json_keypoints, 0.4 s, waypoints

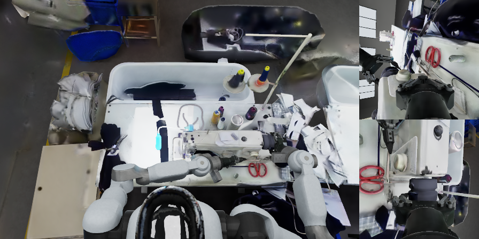R 417 -482 146, 59 10 -80, 81 0 59, 88. L 333 -356 92, 22 -86 -47, -20 43 -88, 0. Camera 7 -23 1416, 39 1 -92, 0 -100 -1
{"right": {"points": [346.4, -494.3, 242.6, 373.4, -482.3, 114.4, 460.3, -482.0, 177.9]}, "left": {"points": [306.0, -253.5, 148.3, 330.6, -352.0, 83.5, 334.7, -360.6, 101.2]}}

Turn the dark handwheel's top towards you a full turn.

{"right": {"points": [346.5, -494.6, 242.5, 378.8, -482.5, 118.3, 454.9, -482.3, 173.9]}, "left": {"points": [305.8, -253.6, 148.2, 330.5, -352.0, 83.4, 334.6, -360.6, 101.1]}}
